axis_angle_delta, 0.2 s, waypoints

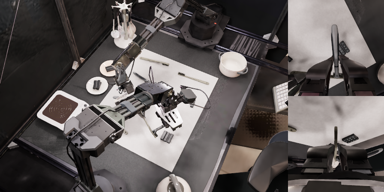R 14 122 62, -64 29 -71, -56 -81 16, 3. L -84 119 80, -8 -2 -100, -83 55 5, 9. Camera -244 589 989, 27 -49 -83, -88 -48 0

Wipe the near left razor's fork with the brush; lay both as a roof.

right position: 0.8 1.7 0.7; rotation: 0.99 -0.10 -0.04 3.1; gripper: 0.0
left position: 0.0 0.0 0.0; rotation: -0.72 0.19 -0.67 0.5; gripper: 0.0
